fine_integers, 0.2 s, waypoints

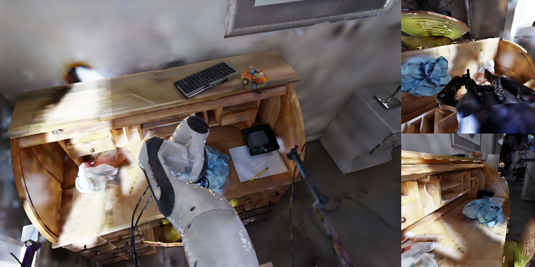R 499 76 533, 14 42 -90, 10 89 44, 45. Camera 67 37 1334, 57 -17 -80, -27 -96 1
49928,7621,53275,1954,29493,6697,4481

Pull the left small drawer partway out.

52056,10438,52192,2016,28682,7220,4503
